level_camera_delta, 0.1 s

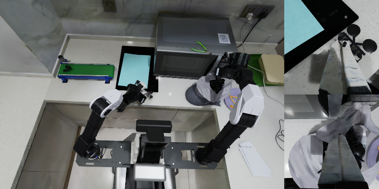R 470 730 535, 9 76 65, 99 -1 -13, 4. L 33 902 483, 60 54 59, 70 0 -71, 4. Camera 970, 2 89 46, 100 -2 0

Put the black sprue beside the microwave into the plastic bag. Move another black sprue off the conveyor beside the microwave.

R508515501499502500496 L516508495500503499496
